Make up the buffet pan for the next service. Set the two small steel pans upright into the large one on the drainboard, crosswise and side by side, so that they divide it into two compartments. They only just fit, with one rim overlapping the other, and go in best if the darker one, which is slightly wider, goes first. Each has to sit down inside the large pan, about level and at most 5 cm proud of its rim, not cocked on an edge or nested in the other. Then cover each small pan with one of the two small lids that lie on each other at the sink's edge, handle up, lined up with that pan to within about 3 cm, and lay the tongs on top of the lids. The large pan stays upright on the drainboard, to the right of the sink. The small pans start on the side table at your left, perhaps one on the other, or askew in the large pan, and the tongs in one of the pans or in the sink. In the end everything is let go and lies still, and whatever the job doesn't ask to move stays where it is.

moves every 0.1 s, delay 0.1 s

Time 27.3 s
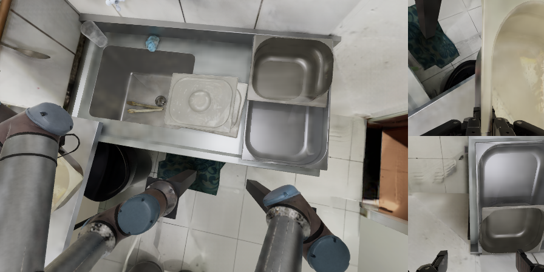C582 R607588270505588547401497516088 L349648253473592470439460431014

L603497565500510500490
L600497571500508500490
L598497577500507500490
L597496581500506500490
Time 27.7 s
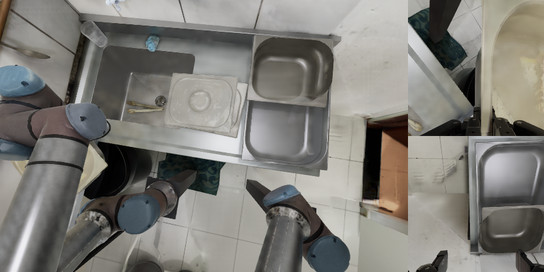C582 R607588270505588547401497516088 L373647269471592473433460437014

L597497581499505500490
L597497580499504500490
L599497575
L600497571
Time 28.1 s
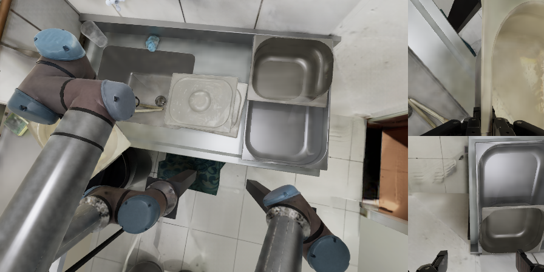C582 R607588270505588547401497516088 L393646286470592474431460440014

L603496563500499500490
L604495557
L607495547500495500490
L609494540500494500490
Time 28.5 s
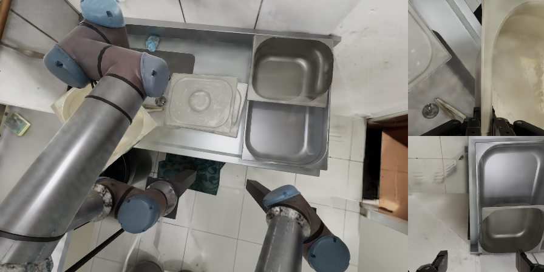C582 R607588270505588547401497516088 L420645304470592474430460440014

L611494531500491500490
L613493524500489500490
L616492515500487500490
L618492507499485500490
